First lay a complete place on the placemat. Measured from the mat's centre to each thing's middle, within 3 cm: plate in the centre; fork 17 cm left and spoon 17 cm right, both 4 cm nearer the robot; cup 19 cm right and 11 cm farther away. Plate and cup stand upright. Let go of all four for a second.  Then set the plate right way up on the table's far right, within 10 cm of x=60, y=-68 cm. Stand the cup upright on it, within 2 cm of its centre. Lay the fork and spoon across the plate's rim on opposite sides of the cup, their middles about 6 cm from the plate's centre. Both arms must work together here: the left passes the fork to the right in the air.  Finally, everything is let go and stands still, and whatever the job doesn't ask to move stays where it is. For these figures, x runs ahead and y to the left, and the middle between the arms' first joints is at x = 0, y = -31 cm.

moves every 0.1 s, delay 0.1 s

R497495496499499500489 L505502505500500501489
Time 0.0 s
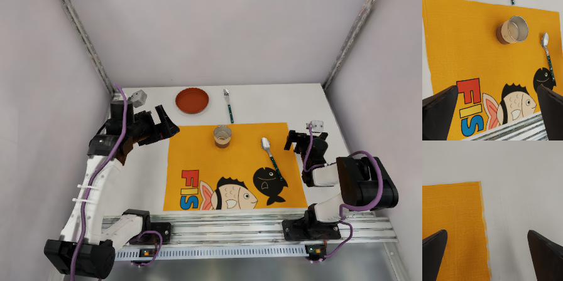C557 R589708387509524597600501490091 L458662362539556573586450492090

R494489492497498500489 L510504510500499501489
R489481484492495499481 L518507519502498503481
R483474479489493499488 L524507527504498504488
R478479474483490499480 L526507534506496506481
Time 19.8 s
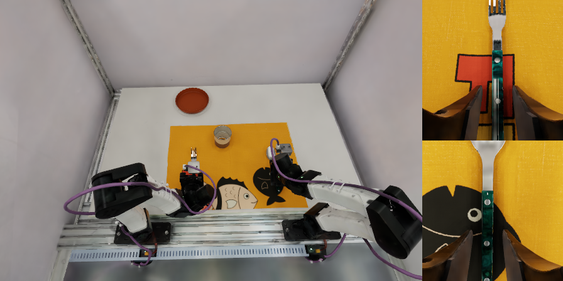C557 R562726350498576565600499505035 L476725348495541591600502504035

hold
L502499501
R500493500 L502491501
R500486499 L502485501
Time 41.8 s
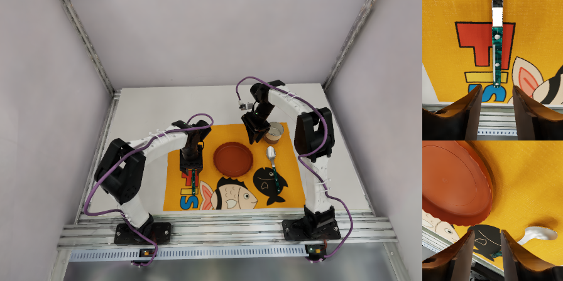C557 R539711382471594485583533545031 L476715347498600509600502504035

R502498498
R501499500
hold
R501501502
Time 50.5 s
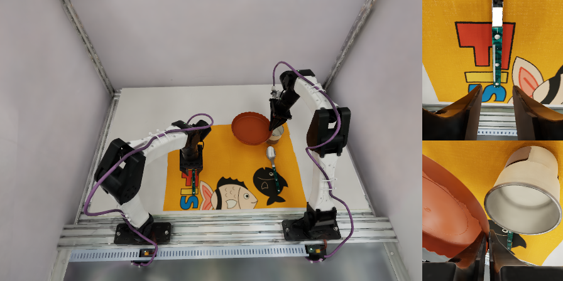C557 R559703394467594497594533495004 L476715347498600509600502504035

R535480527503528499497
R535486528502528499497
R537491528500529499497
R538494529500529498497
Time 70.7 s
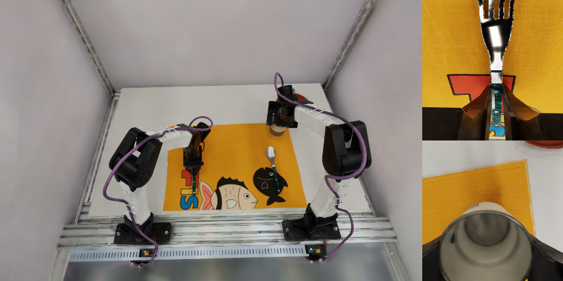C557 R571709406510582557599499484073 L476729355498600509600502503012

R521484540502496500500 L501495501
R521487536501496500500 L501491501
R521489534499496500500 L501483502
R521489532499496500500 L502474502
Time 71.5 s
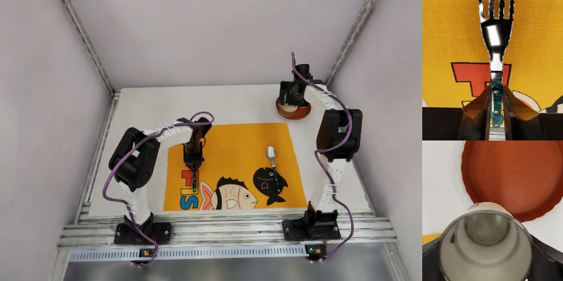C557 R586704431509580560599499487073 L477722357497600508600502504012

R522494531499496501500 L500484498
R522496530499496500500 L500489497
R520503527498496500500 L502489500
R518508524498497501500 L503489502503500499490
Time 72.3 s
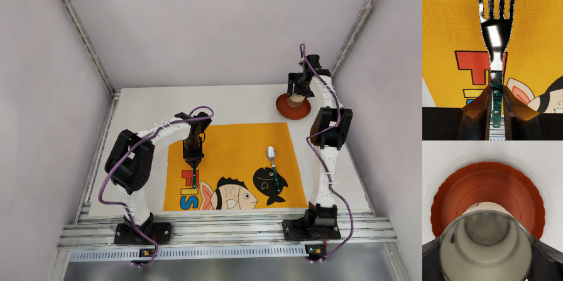C557 R598709448507581559599499490073 L478716357498600509600501505012

R498512501 L501502500
R498508504 L501502500
R499504506504499501500 L501502500
R499500507504499500500 L501502500
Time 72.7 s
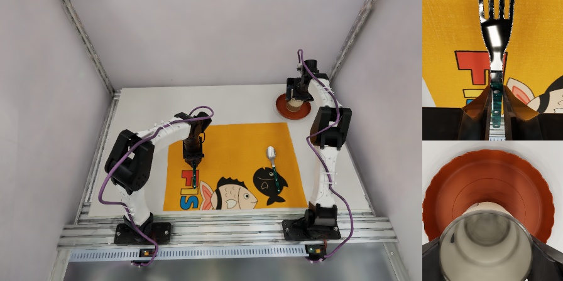C557 R598716446506583556600499491073 L478716357498600509600501505012

R499496507505499500500
R500497506504499500500
R499499505504499501500
R499498505504500501500
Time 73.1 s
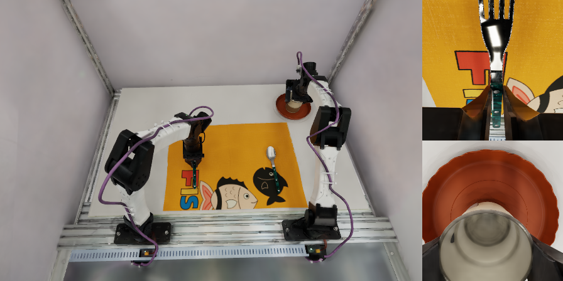C557 R598718447506582557600499491073 L478716357498600509600501505012

R499496505504500501500
R500496502
R499496499
R499496498
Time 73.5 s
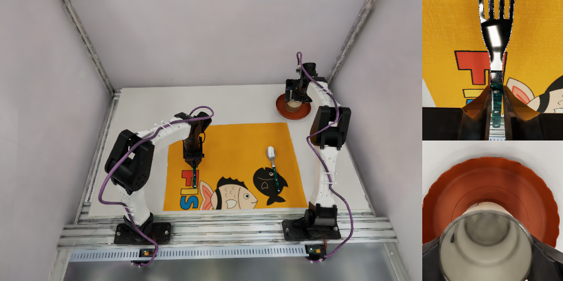C557 R598719448506581559600499491073 L478716357498600509600501505012

R499496498
R499496498
R499496497
R499496497
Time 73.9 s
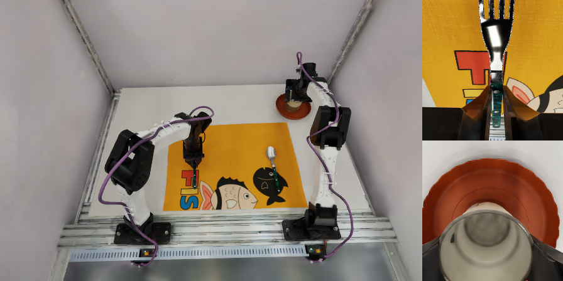C557 R598719449506580560600499491073 L478716357498600509600501505012

R499496497
R499496497
R499496498
R499496498
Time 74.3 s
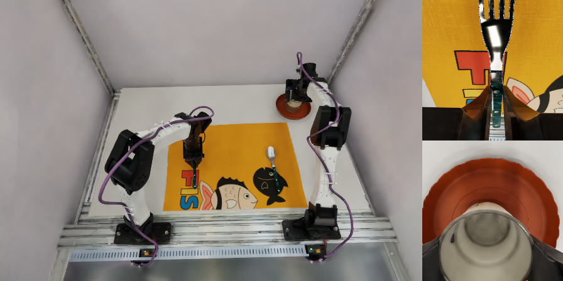C557 R598719448506580560600500491073 L478716357498600509600501505012

R500496498
R500497498
R500497498
R500497500
R500497500
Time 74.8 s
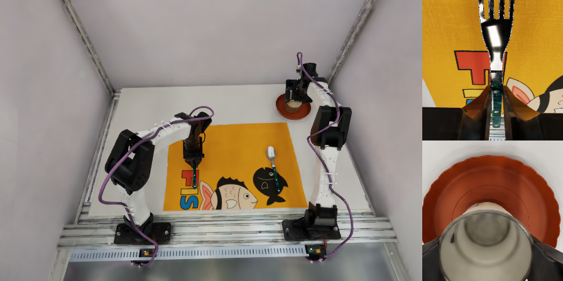C557 R597719448505581559600500492073 L478716357498600509600501505012

R500496501
R500497501
R500497502
R501497502
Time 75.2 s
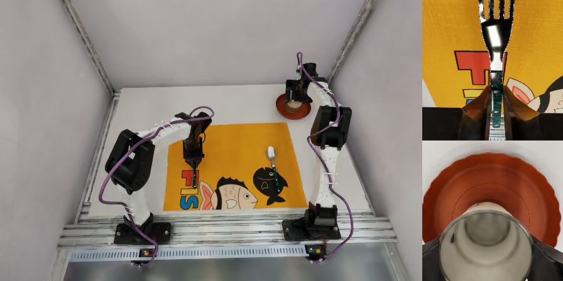C557 R597719447505581558600500492073 L478716357498600509600502505012

R501497502
R501497502
R501497502
R500497502
R501497502501500499518 L506498505
R501497502501500499518 L511496509501499499490
R501497502501500499515 L521492518502497495490
R501498502 L529486526504494491490
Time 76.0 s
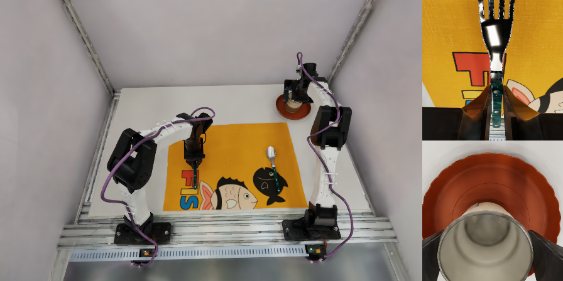C557 R597718447505581559600500492090 L479717358497600508600502505012

R500488496 L535482532505492488490
R499478489 L538482532504491486490
R497468480 L537483531504491486490
R496464472 L536483530504491486490
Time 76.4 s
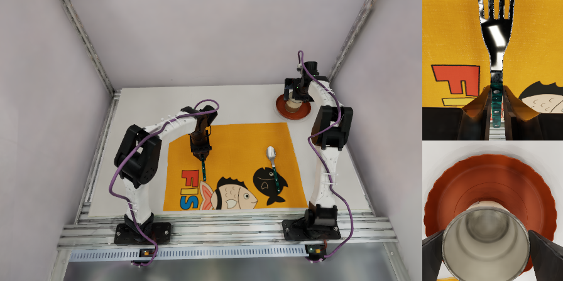C557 R597714446505580560600500492090 L487715365505599512599494511012

R496474474 L530485525504492488490
R496486473497499500490 L532483527504492487490
R495498471496499499490 L535482530504491486490
R491504468496496497481 L540480535505490485490
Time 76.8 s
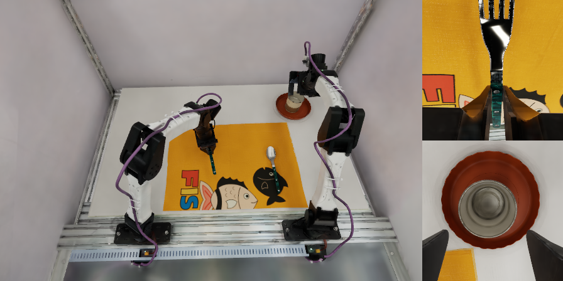C557 R597699440505577563600500492085 L495713372513598514597485518012

R489498471500493494487 L542479537506490484490
R486488479505490492480 L543478536506490483490
R482481485508488490488 L543478535506490483490
R476481488510487489481 L544477535506491483490
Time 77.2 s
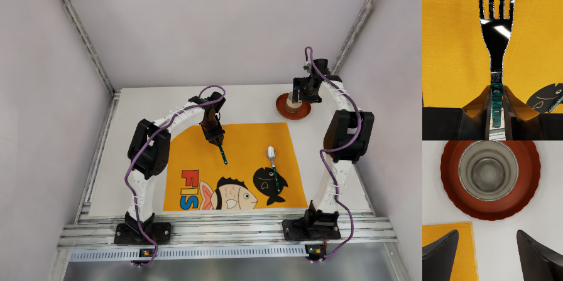C557 R595697428505578562600498495063 L505710381522596519593473526012

R473485488509487488488 L545476536506491483490
R473491486508487488480 L545475537506491482490
R474492486508488487488 L545475537506490482490
R474493486508488487492 L544474536506490482490
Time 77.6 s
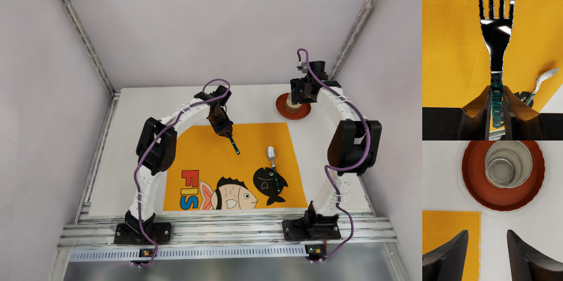C557 R588689421503572569599490506041 L515707390531592525586461533012

R473493486508488487500 L544473536507490482490
R471493486508488487500 L541473534507491483490
R471494486508489488500 L539473532507492484490
R470497484508489488500 L533474528506494487490
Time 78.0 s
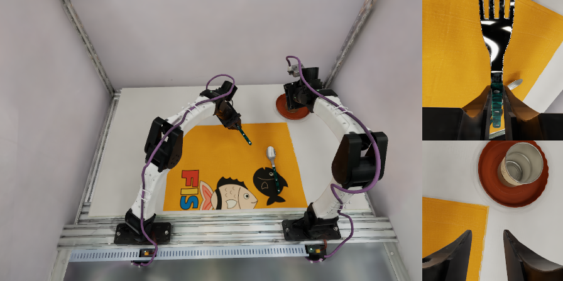C557 R579683414500566575597481517037 L525705399539587532577451540012

R470498483508490488500 L529475525505496489490
R469499482508490487500 L520477518504498491490
R468499481508490487500 L512481510503499494490
R468501481508490487500 L506485504502500496490
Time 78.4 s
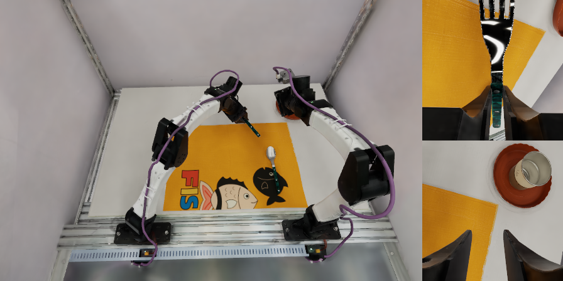C557 R569680405497560580592471525037 L532702406543582537572444541012

R469503480508491487500 L505485503502500496490
R470506480508491487500 L505484504503500496490
R470508480508491487500 L505484504503500496490
R470512480508492487500 L505485504503501496490
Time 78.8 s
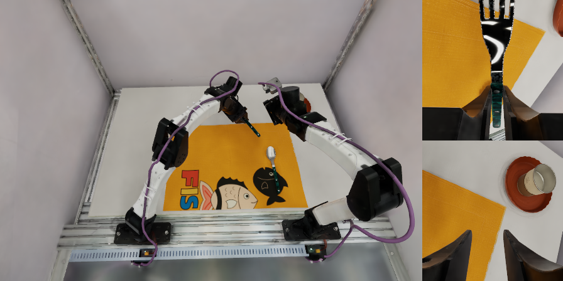C557 R558678396492554584586461533037 L532702406543583536571444542012

R470513480509492488500 L505486504503501496490
R471517481509492488500 L504488503503501497490
R474517483508493488500 L502492503
R481514489507496490500 L501493503
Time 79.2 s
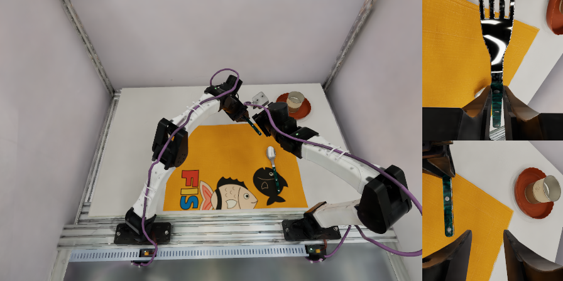C557 R549680387487548587578451539037 L533700406545581537570442541012

R485514493507497491500 L501494502
R488514495506498492500 L500495502
R489516494505498493500 L500495501
R489514495504498494500 L499496501
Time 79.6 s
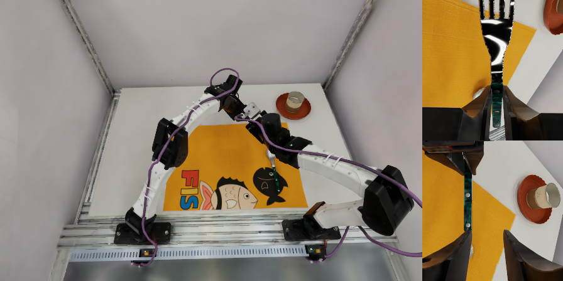C557 R544683383485544588573445540037 L534700407546580538570441540012

R493512498504499495500 L499497500
R494511498503499495500 L499497500
R494512498503500495500 L499497500
R493513497502499495500 L499497500
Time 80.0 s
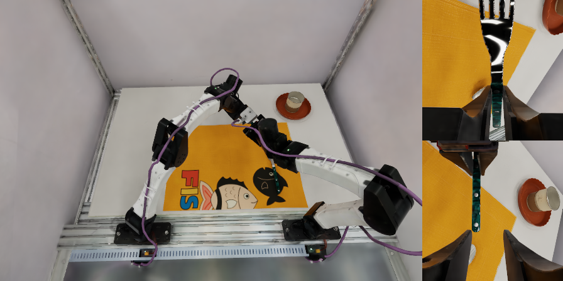C557 R542684382484542589571442540037 L534700407546580538570441540012

R493515496501499495500 L499497500
R494517496501499495500 L499497500
R495516497501500496500 L499497500
R496515498500500496500 L499497500
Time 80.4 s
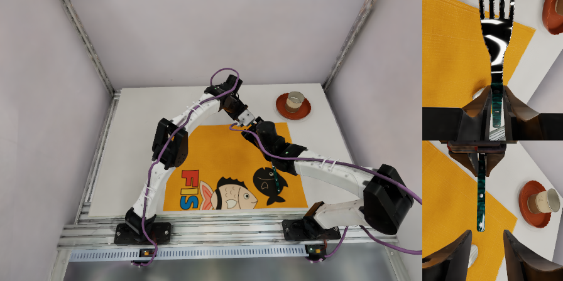C557 R540685380483541590570441540037 L534700407546580538570441540012

R497512500500500496500 L499497500
R498511501500501496500 L499497500
R498511501500500496500
R498512501500500496500
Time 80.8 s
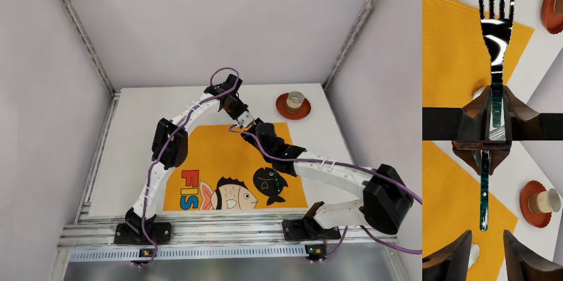C557 R540685380483540590570441540037 L534699407546580538570440540012

R498512501500500496500
R499512500499500496500
R499508500
R500502500
